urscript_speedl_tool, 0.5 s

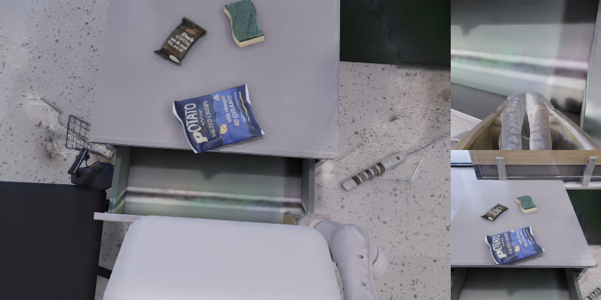R 165 1051 46, -40 85 33, 91 40 7, 0. Camera 917, 0 98 21, 100 0 0

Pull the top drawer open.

speedl(in_tool([-0.017, -0.003, -0.004, 0.00, -0.06, 0.03]), a=5)
rq_move(255)
